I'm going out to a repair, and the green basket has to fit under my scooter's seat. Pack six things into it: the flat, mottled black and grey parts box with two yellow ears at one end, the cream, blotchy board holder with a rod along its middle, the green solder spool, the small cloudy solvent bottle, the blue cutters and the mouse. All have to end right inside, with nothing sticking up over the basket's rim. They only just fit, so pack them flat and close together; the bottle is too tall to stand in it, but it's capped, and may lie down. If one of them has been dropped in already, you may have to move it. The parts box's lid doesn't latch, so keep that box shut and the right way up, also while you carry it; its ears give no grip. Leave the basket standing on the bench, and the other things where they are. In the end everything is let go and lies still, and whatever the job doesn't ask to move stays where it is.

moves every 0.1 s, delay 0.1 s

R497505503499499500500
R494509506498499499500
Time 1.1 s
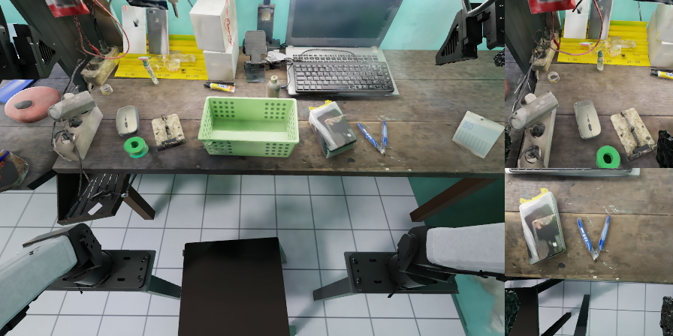C559 R586567340500589546600501498094 L408565345500554584600501499094

R488519511495498498500
R483525517494497498500
R482531521492497498500
R482534522492498497500
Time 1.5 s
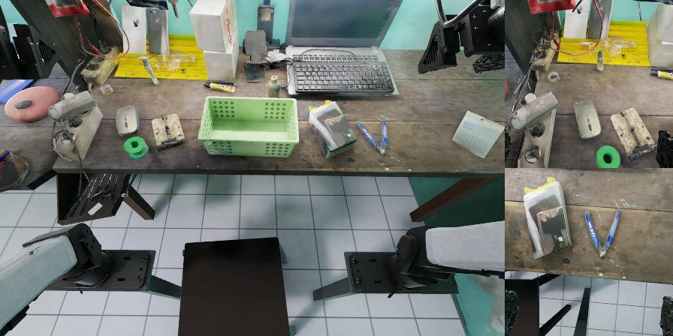C559 R581573342498591540600501503094 L408565345500554584600501499094

R485529520493499497500
R484529519493499497500
R484530519492499497500
R482533518491498497500
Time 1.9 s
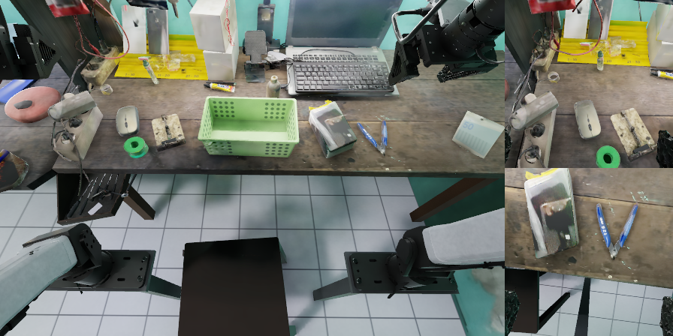C559 R575583347498595531600500508094 L408565345500554584600501499094

R480536519490497497500
R480537519491497497500
R480535519491497497500
R480536518491497497500
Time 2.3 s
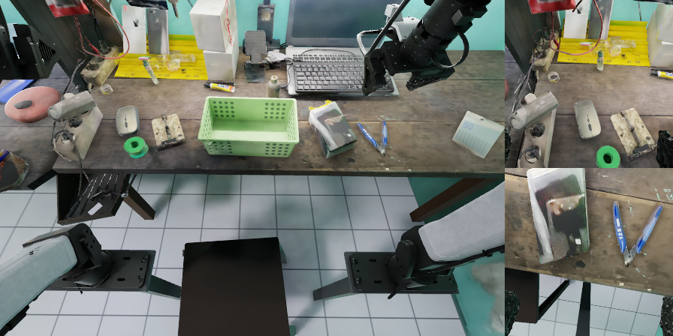C559 R568594353498598519599499514094 L408565345500554584600501499094

R480535518491497498500
R480531519492497498500
R482525518494498498500
R483518518496498499500
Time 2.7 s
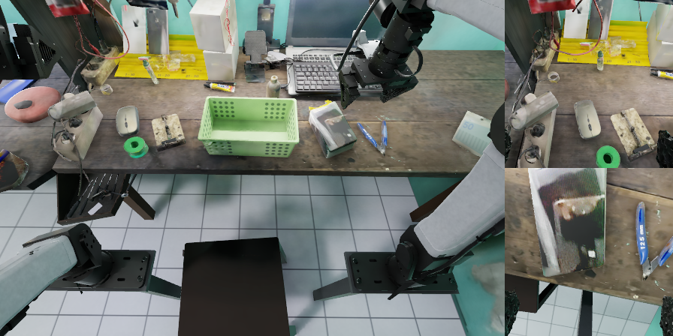C559 R562607357499600507598500518094 L408565345500554584600501499094

R486513514497498499500
R488510512497499499500
R491507508
R492506507498499499500
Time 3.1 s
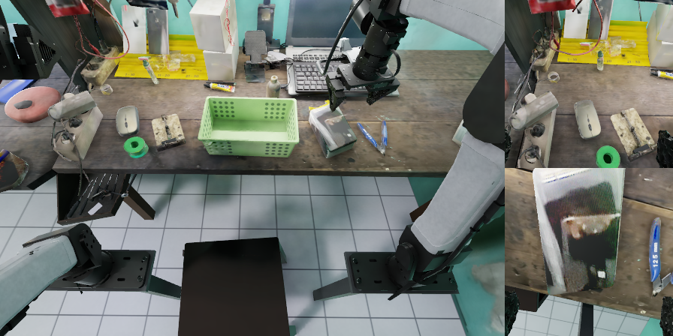C559 R558613361500600503598500521094 L408565345500554584600501499094

R492505505498499500500
R492505506498499500500
R492506505497499500500
R491506505497499500500
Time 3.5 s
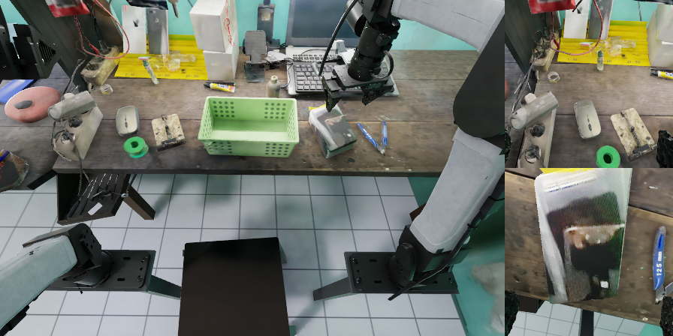C559 R557615363500600502598500522094 L408565345500554584600501499094

R491506504497499500500
R492504502497499500500
R494501500
R495499500
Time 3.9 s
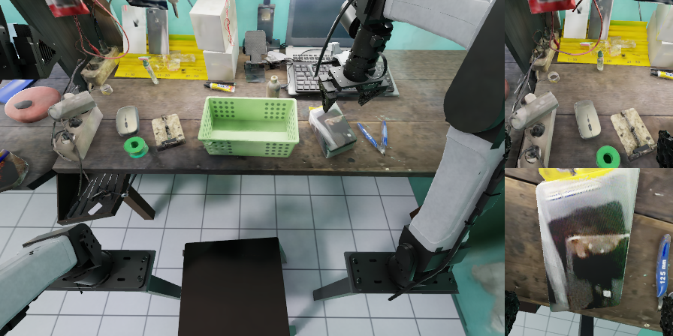C559 R556617364500600500597500522094 L408565345500554584600501499094

R495499499
R495499499
R496500498
R497501496
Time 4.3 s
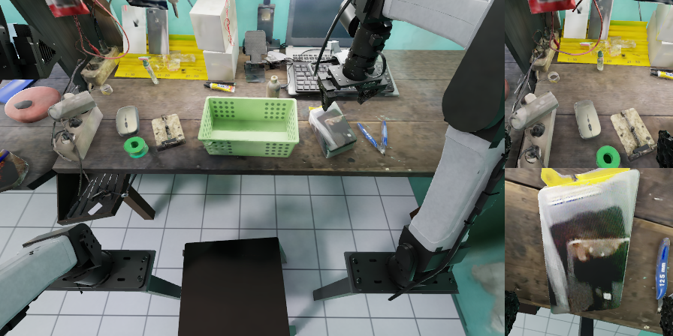C559 R555616365500600501597500523094 L408565345500554584600501499094

R499501495
R500500494
R500500495
R500500496
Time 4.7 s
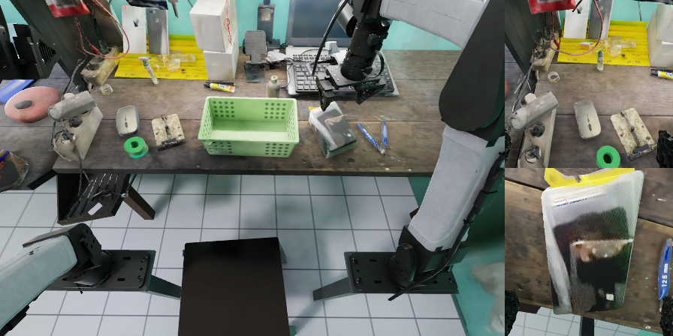C559 R555617365500600500597500523094 L408565345500554584600501499094

R500500498
hold
hold
hold
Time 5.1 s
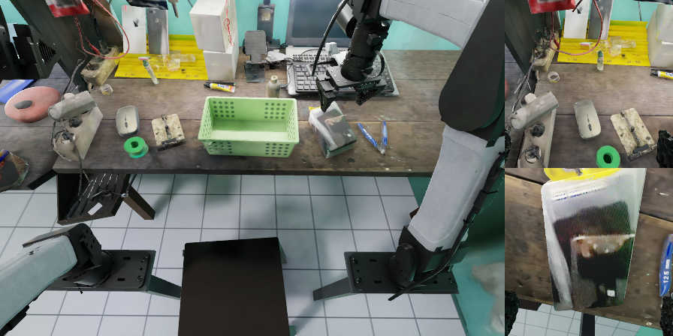C559 R555617364500600498597500523094 L408565345500554584600501499094

hold
R500506501
R499513502502500500500
R499525503
R499535504
R499529507504499501500
R499527509505499501500
R499526508504499501500
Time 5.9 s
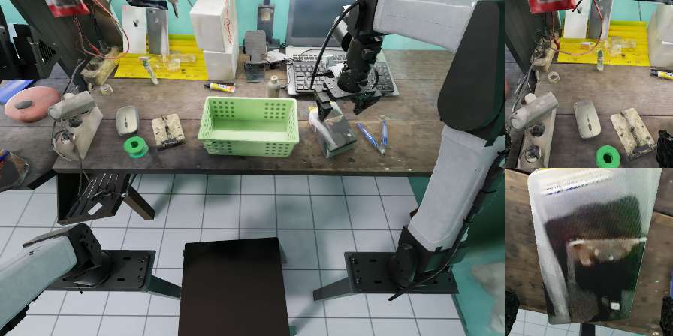C559 R555624362501600496597500523094 L408565345500554584600501499094

R499526506503499501500
R499524505
R499522505503499501500
R499519504503499501500
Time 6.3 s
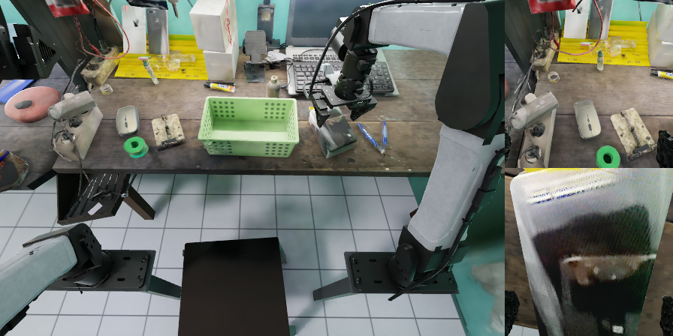C559 R555630363501600497597500523094 L408565345500554584600501499094

R499517504
R499517504
R499517503
R499517503
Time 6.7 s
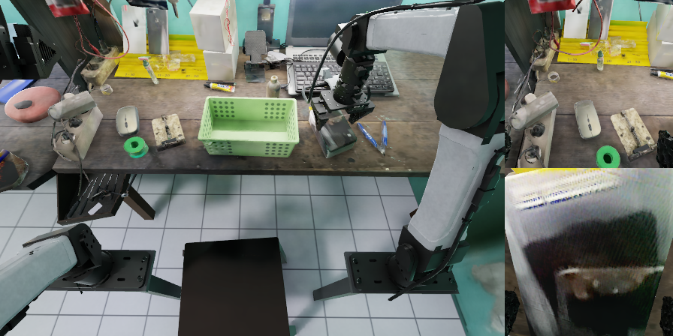C559 R555633363501600497597500523094 L408565345500554584600501499094

R499514502
R499511503
R499509503
R499508502
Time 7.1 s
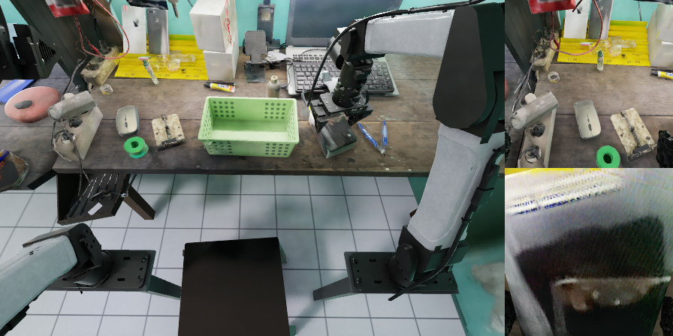C559 R555635363501600498597500523094 L408565345500554584600501499094

R499508501
R499508501
R499506501
R499503502
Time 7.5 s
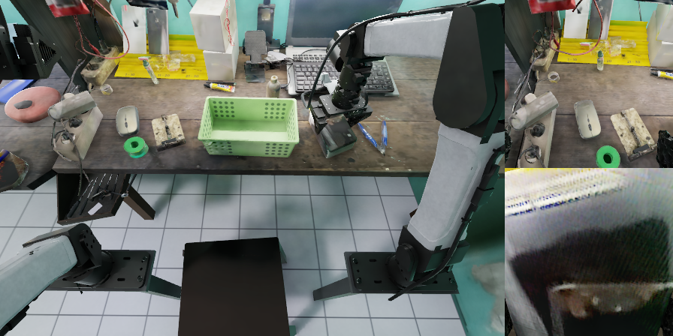C559 R555636363501600498597500523094 L408565345500554584600501499094

R499502502
hold
hold
hold
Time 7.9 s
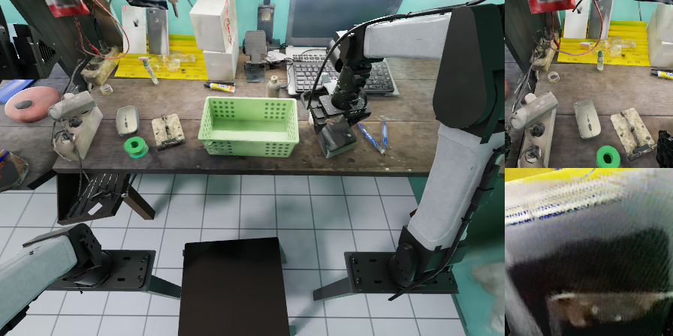C559 R555637363500600500597500523094 L408565345500554584600501499094

R500500499499500500460
R500500499499500500460
R500500499499500500460
R500500499499500500460
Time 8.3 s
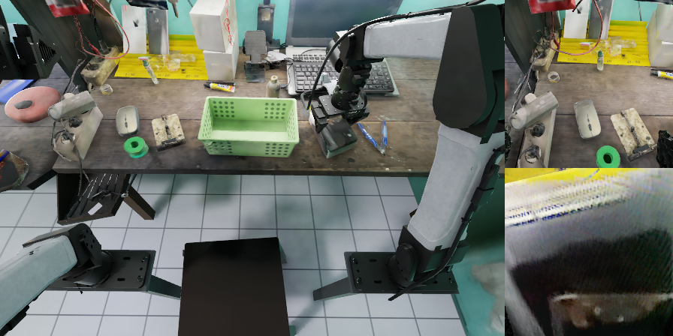C559 R555637363500600500597500523086 L408565345500554584600501499094

R500500499499500500460
hold
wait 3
R501493497498500499490 L501506500497501502482
R501485495 L503513500494503503482
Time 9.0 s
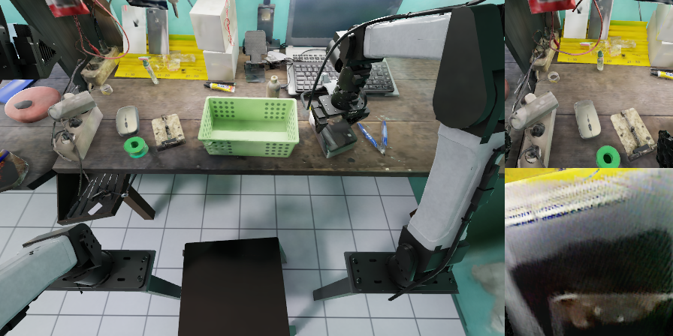C559 R555637363500600500597500523086 L408565345500554584600501499090

R501471493496500499490 L504521501490505505490
R502458491496500499490 L506527500487507508500
R501447496499496500490 L506531501485507509500
R501443497501493500490 L505530499485507509500
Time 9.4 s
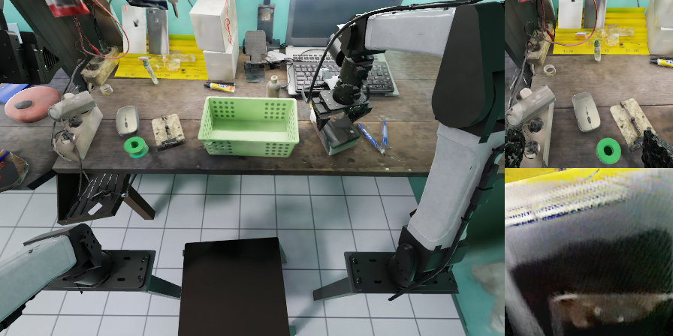C559 R555632363501600496597500523086 L410570346502560580600504494076

R502446495501492501490 L503526498487506509500
R502443496503488501490 L503524497488507509500
R502440496505484502490 L504525498488508509500
R502441497505483502490 L504524499488507508500
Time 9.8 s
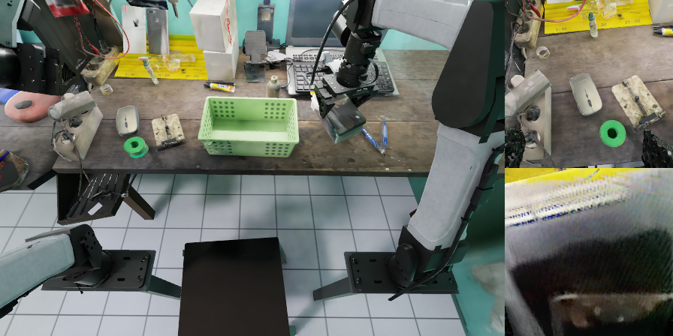C559 R554620365500600496595501532086 L412578347503570572599509487076

R498439495506480502490 L504528499486509508500
R495438492506477503490 L505531499485510509500
R482448490505475502490 L506533499484512509500
R470459487505473502490 L507534499483512509500
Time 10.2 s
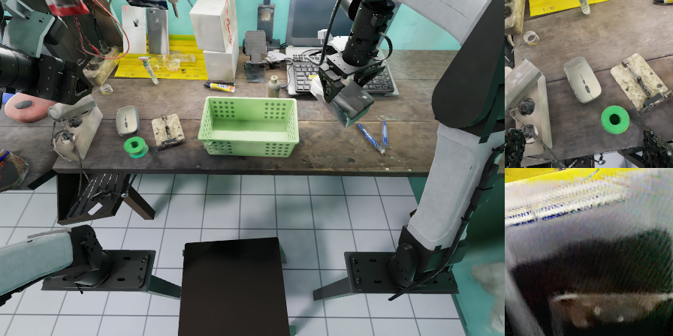C559 R553607367499600501587501550086 L413586348504578562597513478076

R460474487504473502490 L506532498484512508500
R457486488504475502490 L505530497484512508500
R465490493504481502490 L504523496487510506500
R465493497505482502490 L505522496488510506500
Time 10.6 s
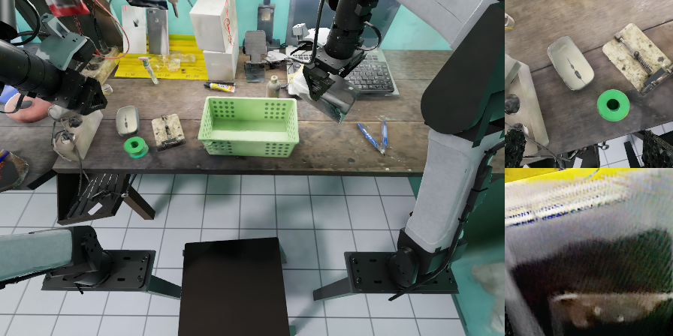C559 R540602363497600502570501572086 L415596349504587549593515465076

R462495501506482502490 L505521496488511506500
R463495503507484503490 L505520497488510505500
R460495505508483503490 L505521497487511505500
R458494507509483504490 L505521497487511504500
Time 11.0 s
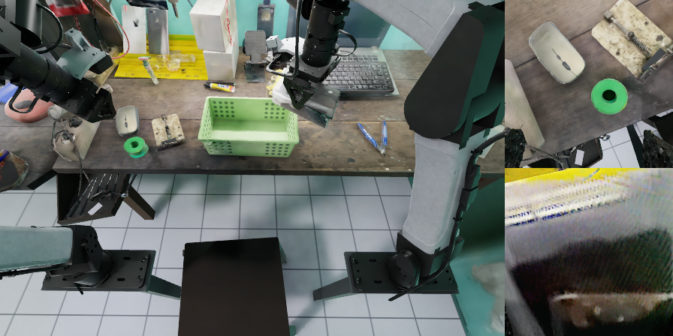C559 R529605360497600500555501584086 L417603350505592539589514456076

R461493510510484504490 L505517497489511504500
R458493509510483504490 L505517498488511504500
R456493509510482504490 L505517498488512503500
R460492510510484504490 L505516498488511503500
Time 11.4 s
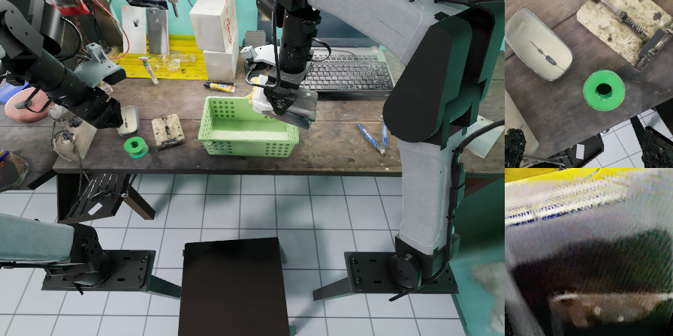C559 R517607359496600502539500592086 L418610350505596528584511447076

R463493509510485504490 L505516496489511503500
R469492509509487504490 L505513496490510502500
R472491510509489504490 L505511495490510502500
R475490510509490503490 L504510495491509502500
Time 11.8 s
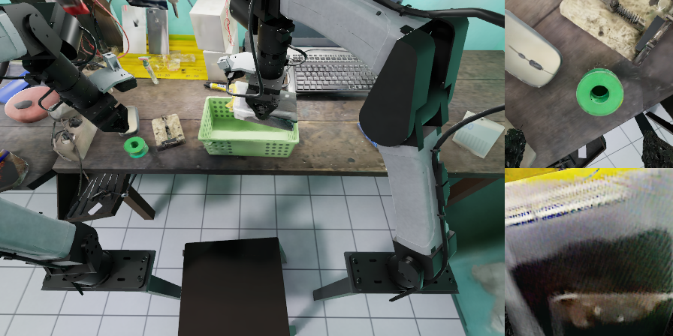C559 R506609358495600503523498597086 L419616351506598520579508439076

R481489509508493503490 L503506494492507502500
R484488509508494503490 L503506494492506501500
R487488510508495503490 L503506494492506501500
R488487509508496503490 L503507494492506501500
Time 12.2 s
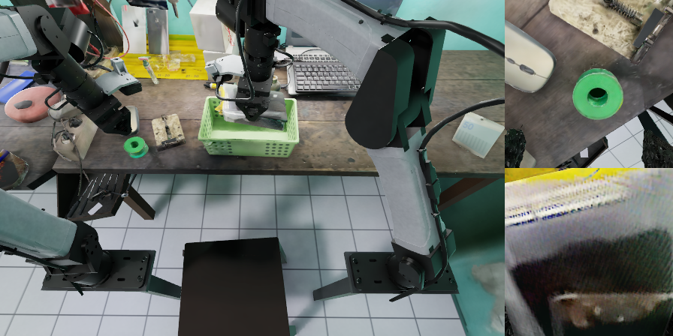C559 R500610359493600504515497599086 L419619352506599516576506435076

R488488509507496502490 L504507493491506501500
R487488508507496502490 L504506493492506501500
R488489508507496502490 L504506493492506501500
R494489504506497501490 L503504492492506501500
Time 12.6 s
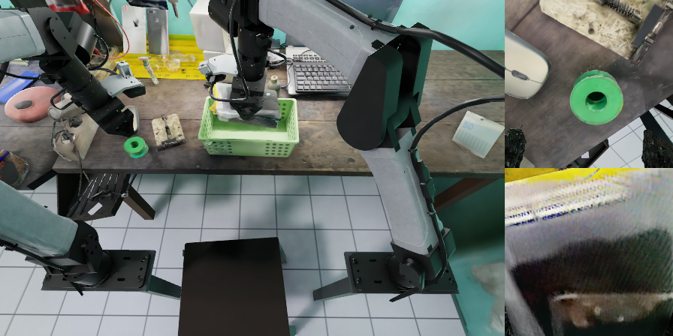C559 R496610360491599506511495599086 L420621352506599512574504433076

R497488505506498501490 L502503492493505501500
R499487506506499501490 L502501492494504501500
R499487507506500501490 L502500492494503501500
R499487507506500501490 L502500492494503501500
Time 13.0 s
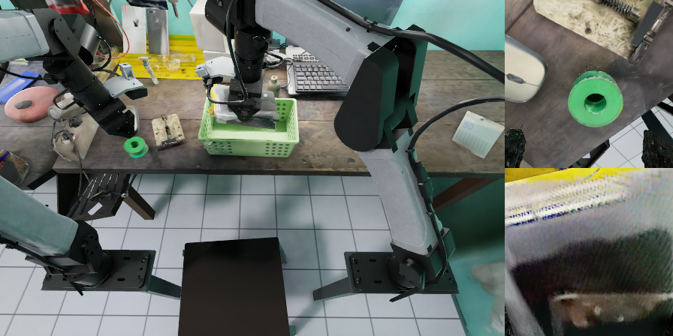C559 R495611359491599506508495600086 L420622352506599510572503431076

R499487507506501501490 L502500492494503501500
R499488506505501501490 L501500492495502500500
R500490505504501501490 L500500493496501500500
R500492503 L500500495
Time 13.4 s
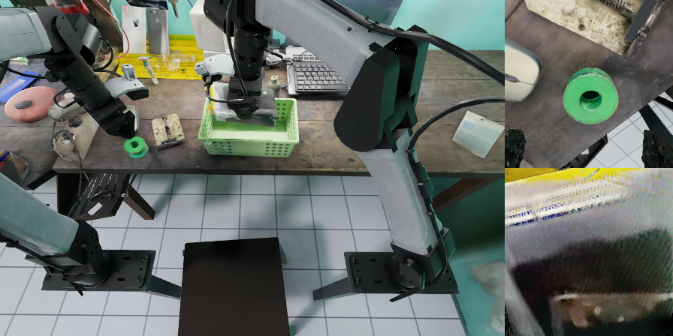C559 R495609360490599509508492599086 L421622351506600506571500430076

R501495502 L500500498
R500495501
R500496501
R500496501
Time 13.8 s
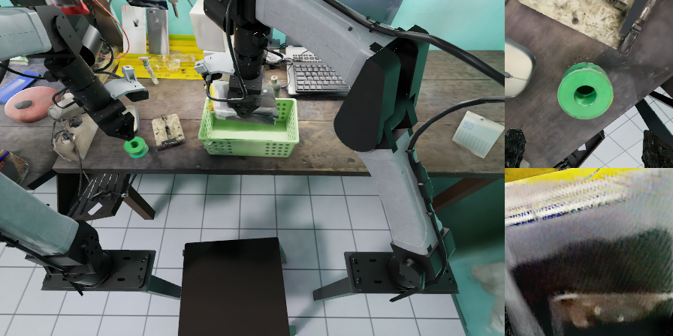C559 R495609361491599510508491599086 L421622350506600504571499429076

R500496500
R500496500
R500496500
R501496499
R500496499
R500496500
R500496499
R500496500
R500504500499500500490 L500504502
R499511501498500499490 L500509503502500500500
R499521501497500497490 L500515503
R499531500495500495490 L500520503
R499541500493500494490 L500527502
R499551500491500493490 L500531502
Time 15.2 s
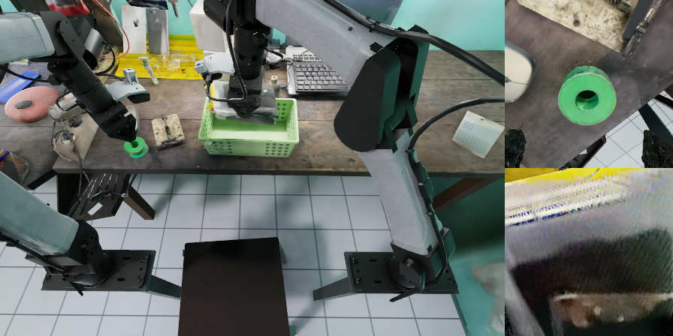C559 R495609361491599510508491599086 L421625350506600505571499429076

R499560500489500491490 L500532502
R499564500489500491490 L500531502
R499554501491500492490 L500523503
R499544501493500494490 L500520503
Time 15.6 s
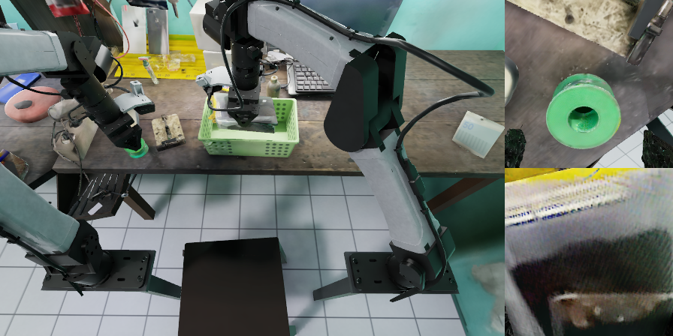C559 R495619361497600504508497600086 L421633350506600504571498429076

R498539502495500496490 L500518503
R498538501496499496490 L500519501
R498538501496500496490 L500517499
R500541499495500496490 L500515499
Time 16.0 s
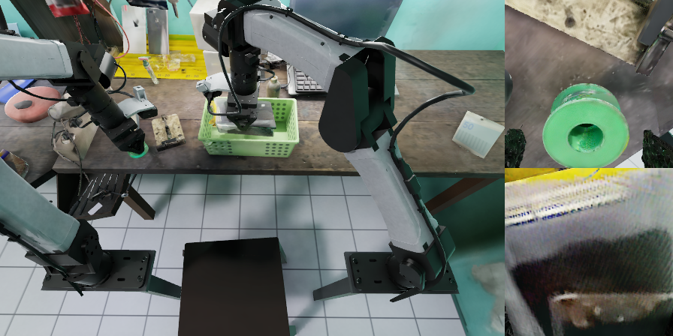C559 R494622362497600503508497600086 L421637350506600505571499429076

R502543497494500495490 L500513499
R503544496493499495490 L500514499
R502541496494499495490 L500514498
R502541497495499495490 L501515498499500500500
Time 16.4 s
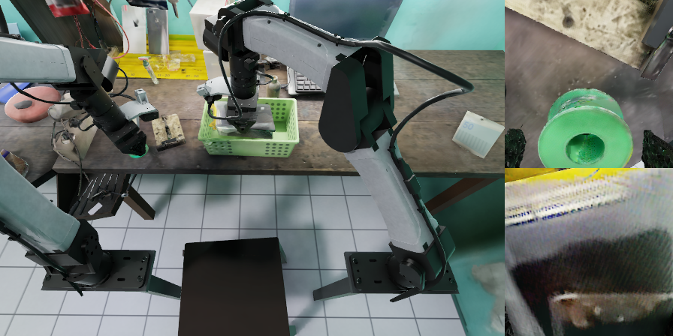C559 R494625362497600503508497600086 L421639350506600505571499429076

R503540496494500495490 L500513497
R503537496494499495490 L500510497
R502534496495499496490 L500507498
R503533495494499495490 L500506498
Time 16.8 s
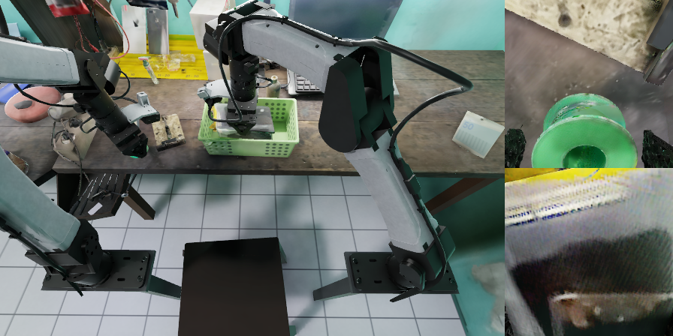C559 R494627362497600503508497600086 L421641350506600504571499429076

R503533495494499495490 L500506498
R503531495494499495490 L500506498
R502531496495499496490 L500506497
R502528496495499496490 L500504498
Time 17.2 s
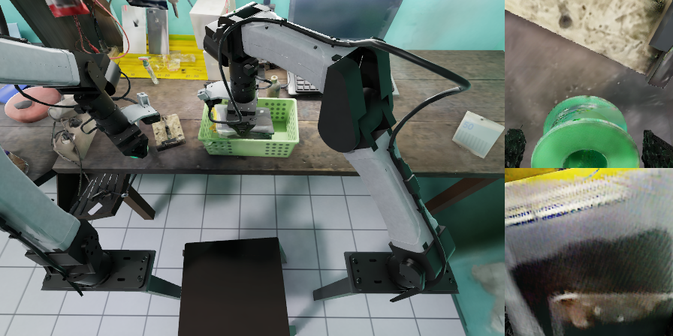C559 R494629362498600502508498600086 L421642350506600505571499429076

R502520496496500497490 L500502499
R502510497
R501502498
hold
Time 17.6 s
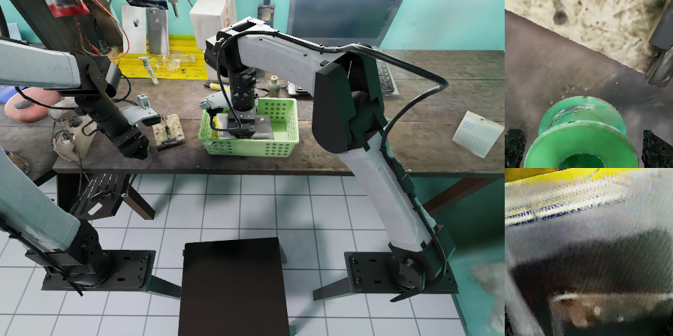C559 R494635362501600499508501600086 L421643350506600505571499429076

hold
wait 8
R501500499500500500514 L500500500500500500460
R501499499500500500506 L500500501500500500460
L500500500500500500460
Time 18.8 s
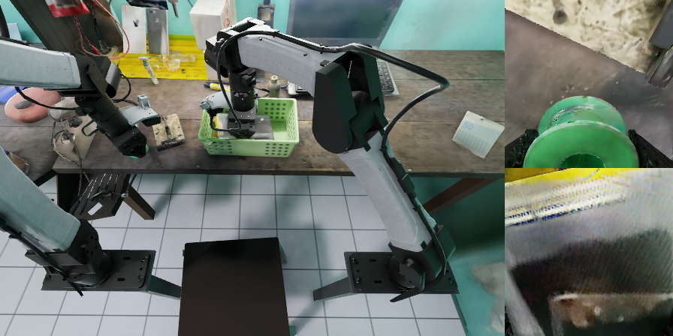C559 R494636361501600498508502600089 L421643350506600505571499429056

R498495502 L500500500500500500460
R498495502 L500500500500500500460
R498494502 L500500500500500500460
R498495502 L500500501
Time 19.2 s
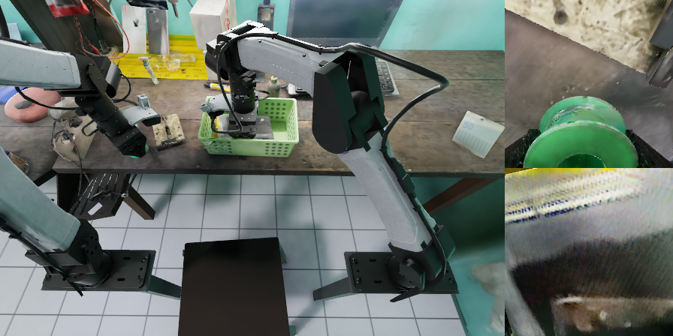C559 R495637361502600498508502600091 L421643350506600505571499429055

R498495502
R498495502
R498495502
R498495502
R498495502
R498495502
R499496501
R500497501
hold
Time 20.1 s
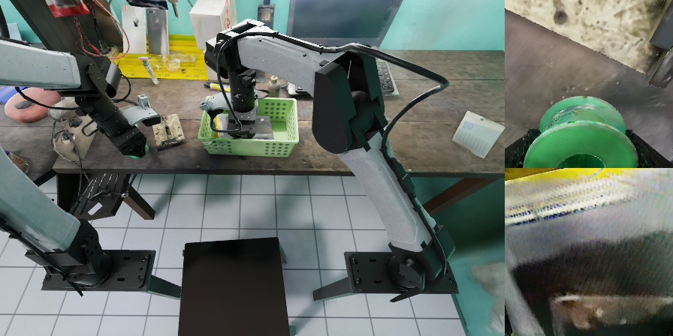C559 R494636361501600498508501600091 L421643350506600505571499429055

R500498500
hold
hold
hold
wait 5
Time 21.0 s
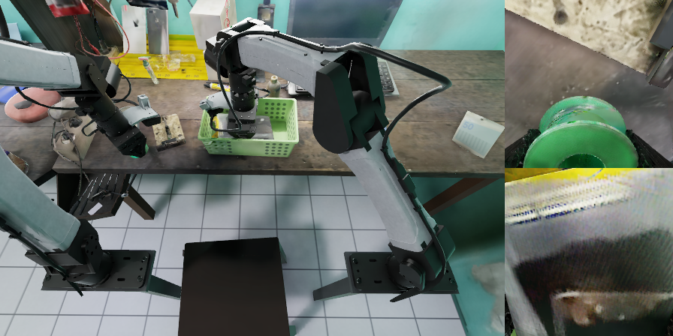C559 R494635361501600499508501600091 L421643350506600505571499429055

hold
R501494499 L500494498
R501488499501500501500 L501488496499500500490
R502475498502500502500 L502478495498502500490
R503465497502500502500 L504468494497504500490
R503454497502499506500 L508457495498508500490
R503448498502499509500 L511450493498511500490
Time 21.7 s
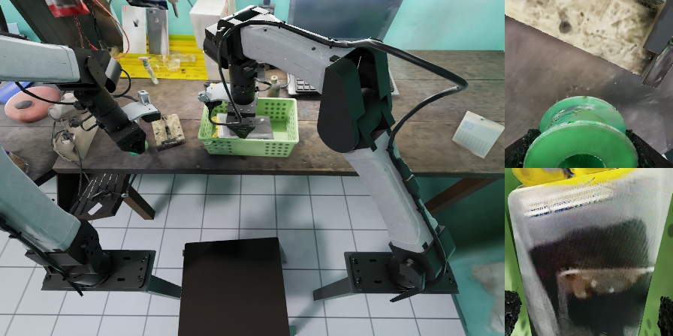C559 R493628362497600503508497600091 L422639351506600504569499428055

R510454502500498515500 L516443494499514500490
R514460508498497520500 L520438497501517500490
R525480518496497521500 L525442497501518500490
R528498526496496521500 L527448495500518500490
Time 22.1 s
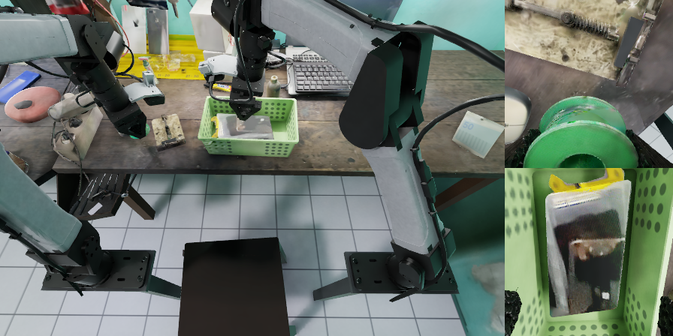C559 R496610363483598506508495600091 L428626355506600504559500419055

R520511525497495519500 L523458490498515500490
R516515526498494520500 L525467491497514500490
R515512529501493522500 L529476492496515500490
R513507528502493522500 L530483493495514500490
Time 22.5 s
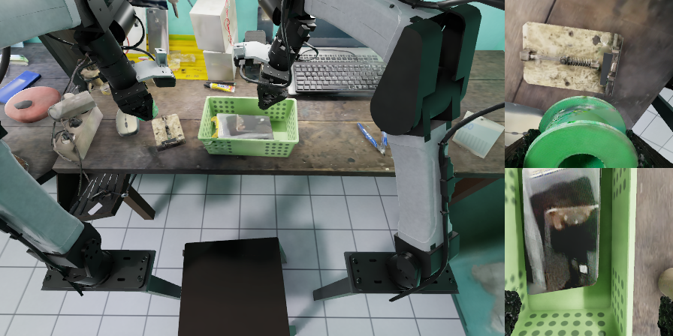C559 R507612370468595501510502600091 L437614358507600507544503410055

R518505531503494523500 L533489495495513500490
R520505532503494524500 L534492496495512500490
R518509527502493522500 L531493497496511500490
R520513528501493522500 L533495498497511500490
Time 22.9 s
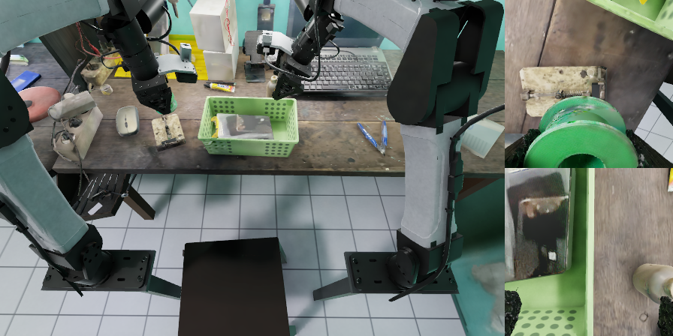C559 R516611379450587503508501600091 L449612360507600504531502405055

R520519529500493522500 L534496498497511500490
R517524528499493521500 L531497499497511500490
R520526528498494521500 L533500500497512500490
R519523525498494521500 L530501499497511500490
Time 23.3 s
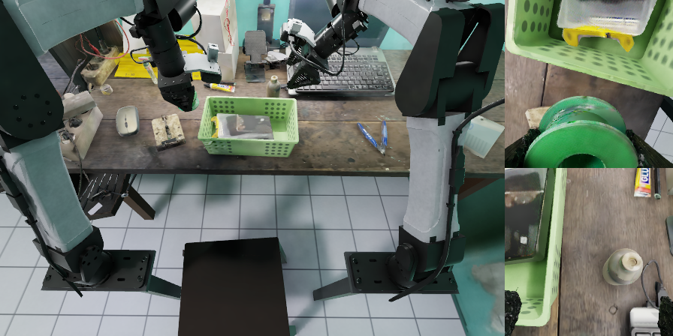C559 R524611388436576505506499600091 L462613363507600503519502402055

R515520518497495519500 L525500498497510500490
R511520509494495516500 L522500497497509500490
R506519502493496513500 L517499496497508500490
R503519500493496511500 L514499496497507500490
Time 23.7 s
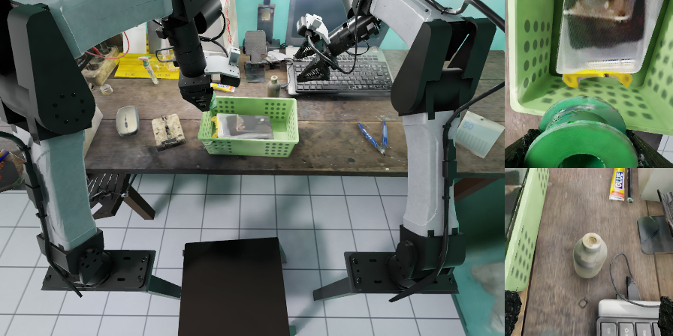C559 R530612397426567506504495600091 L472615365507600503509502400055

R504521498492497510500 L511499495497507500490
R504521498492498508500 L506498494497505500490
R505523498491499507500 L505497493497504500490
R505523497491499507500 L504497493497504500490
